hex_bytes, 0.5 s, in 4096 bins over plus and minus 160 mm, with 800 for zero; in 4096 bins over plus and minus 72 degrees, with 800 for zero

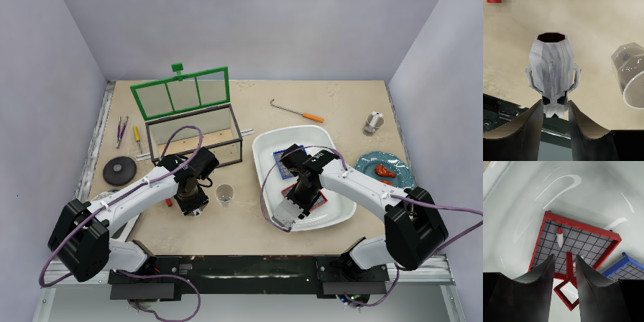R 186 905 343, -12 99 -12, -77 -2 63, 23. L -138 890 313, -8 98 15, 87 -1 50, 28. Camera 976, 0 88 47, 100 0 0

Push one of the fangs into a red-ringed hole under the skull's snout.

8008027FB7FC7FC800BE08078017FF800800800FFF
